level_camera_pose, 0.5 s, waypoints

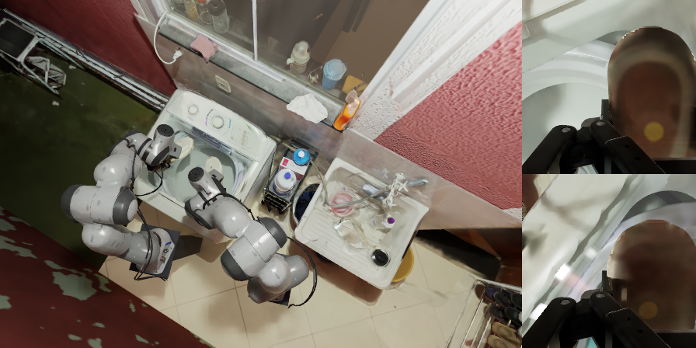R -227 1513 168, 9 98 -17, -99 7 -13, 61. L -525 1512 347, -37 90 -21, -56 -4 82, 58. Camera 1899, 0 98 19, 100 0 0
R443878292509598483401507487061 L369878337463590479444496582058

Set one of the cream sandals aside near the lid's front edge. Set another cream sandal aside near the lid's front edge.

R443870291509598483401507487021 L368869336463591479444496583018
